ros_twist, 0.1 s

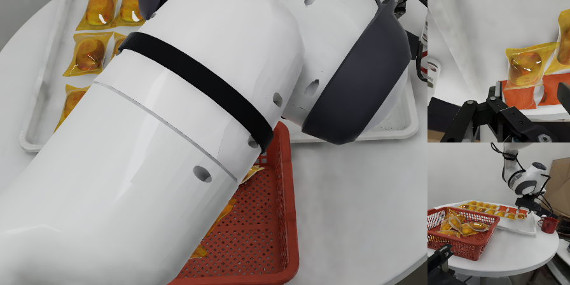R 814 -177 82, 55 16 -82, -8 99 13, 69. Camera -97 -209 855, 61 21 -76, 19 -97 -12

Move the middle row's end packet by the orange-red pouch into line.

twist: {linear: {x: -0.001, y: 0.005, z: -0.003}, angular: {x: 0.00, y: 0.00, z: 0.00}}
gripper: {position: 0.069}
